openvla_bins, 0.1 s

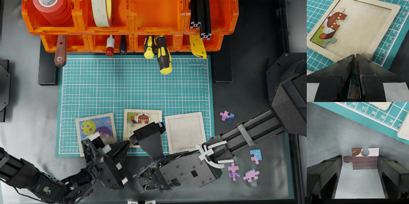R 26 188 757, -2 19 98, 90 -42 9, 39. L -79 118 761, 63 -45 63, 49 86 13, 0. Camera 790, 3 -19 -98

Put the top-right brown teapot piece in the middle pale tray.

128 128 128 128 128 128 158 128 128 128 128 128 128 0
